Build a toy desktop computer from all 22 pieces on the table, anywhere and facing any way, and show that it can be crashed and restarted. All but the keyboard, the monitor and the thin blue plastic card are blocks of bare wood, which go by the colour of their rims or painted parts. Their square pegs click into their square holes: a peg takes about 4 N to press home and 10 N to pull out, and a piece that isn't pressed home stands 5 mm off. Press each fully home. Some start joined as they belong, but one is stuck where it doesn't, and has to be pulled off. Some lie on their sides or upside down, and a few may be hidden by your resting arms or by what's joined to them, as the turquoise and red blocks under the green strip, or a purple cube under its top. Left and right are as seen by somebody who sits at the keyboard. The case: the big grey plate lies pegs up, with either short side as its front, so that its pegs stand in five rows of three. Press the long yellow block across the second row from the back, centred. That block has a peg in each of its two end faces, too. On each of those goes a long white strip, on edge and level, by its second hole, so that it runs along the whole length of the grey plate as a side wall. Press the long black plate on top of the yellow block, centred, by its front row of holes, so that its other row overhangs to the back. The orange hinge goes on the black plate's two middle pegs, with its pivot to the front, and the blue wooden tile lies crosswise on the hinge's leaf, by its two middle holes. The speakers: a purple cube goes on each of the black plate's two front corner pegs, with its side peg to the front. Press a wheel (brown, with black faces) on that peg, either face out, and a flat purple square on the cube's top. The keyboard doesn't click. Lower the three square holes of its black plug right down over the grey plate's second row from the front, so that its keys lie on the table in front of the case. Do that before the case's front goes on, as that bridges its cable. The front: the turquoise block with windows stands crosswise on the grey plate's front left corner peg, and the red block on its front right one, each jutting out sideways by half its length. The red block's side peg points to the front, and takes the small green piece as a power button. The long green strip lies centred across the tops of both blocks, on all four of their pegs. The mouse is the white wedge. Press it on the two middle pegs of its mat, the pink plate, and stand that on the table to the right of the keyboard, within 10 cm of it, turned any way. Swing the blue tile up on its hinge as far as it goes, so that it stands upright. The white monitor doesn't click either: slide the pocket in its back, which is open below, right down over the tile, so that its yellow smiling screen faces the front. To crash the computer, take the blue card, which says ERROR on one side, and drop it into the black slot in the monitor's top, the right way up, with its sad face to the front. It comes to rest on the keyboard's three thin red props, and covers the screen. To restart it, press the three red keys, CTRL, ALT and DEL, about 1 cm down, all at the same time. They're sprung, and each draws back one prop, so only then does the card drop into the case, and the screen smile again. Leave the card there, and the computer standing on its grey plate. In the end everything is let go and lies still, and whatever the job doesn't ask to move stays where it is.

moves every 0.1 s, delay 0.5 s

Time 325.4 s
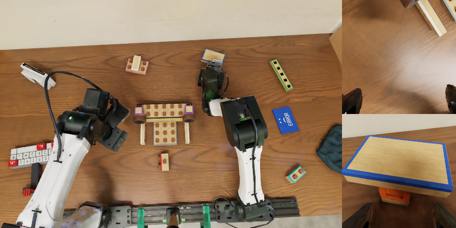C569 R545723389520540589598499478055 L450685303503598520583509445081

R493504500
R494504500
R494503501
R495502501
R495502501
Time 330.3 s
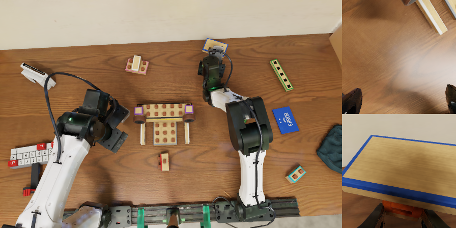C569 R544707394518540590598501480032 L449685303502598520583509445081

R502485468504503502490
R503488467504503501490
R503494462503503501490
R503495462503503501490
R503501464503503501490
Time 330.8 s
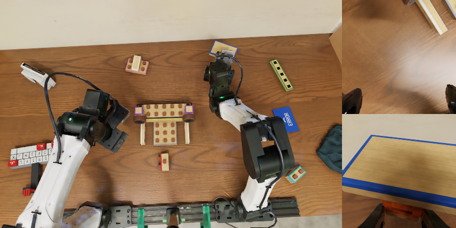C569 R548693377521539590597501477032 L449685303502598520583509445081

R503506466503503501490
R503512466502503501490
R504515466502504501490
R503516474503504501490
R502518481503504501490
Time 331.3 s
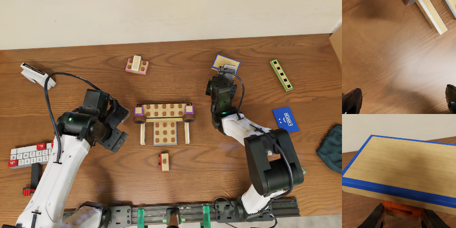C569 R550697364523541588597499476032 L449685303502598520583509445081

R502525485502504501490
R502534484499503500490
R502525486499503500490
R501520490
R500515494
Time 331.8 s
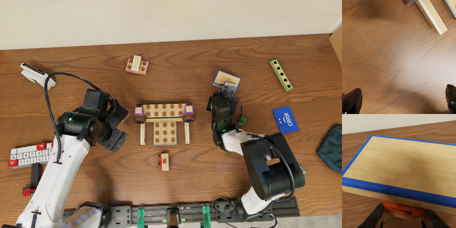C569 R551706353524540588597500474032 L449685303502598520583509445081

R501517494
R501516493
R501511494
R500509494
R500507494
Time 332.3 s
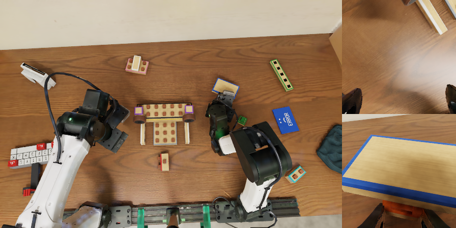C569 R551717350525540588596500472032 L449685303502598520583509445081

R500507494
R500506495
R500505495
R500502495
R500501495
